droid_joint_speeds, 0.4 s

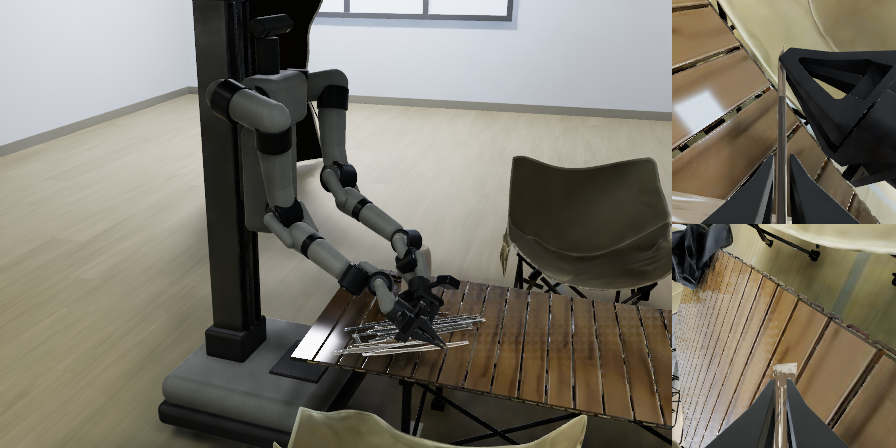R joints 15 -15 26 -96 42 30 1, 573 -266 71, 88 -6 -48, -45 -44 -78, 6. L joints 2 -20 -19 -63 -2 31 -29, 520 -204 65, 32 -80 -50, -56 -59 58, 10. Torso joints 400. Base. Camera 867 -1673 875, -34 88 -34, 93 36 0

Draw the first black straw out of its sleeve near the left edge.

[-0.02, 0.01, 0.01, 0.02, 0.01, 0.03, -0.01, 0.97, 0.01, 0.01, -0.01, -0.02, 0.00, 0.01, 0.00, 0.71, 0.000, 0.000, 0.000, 0.000]
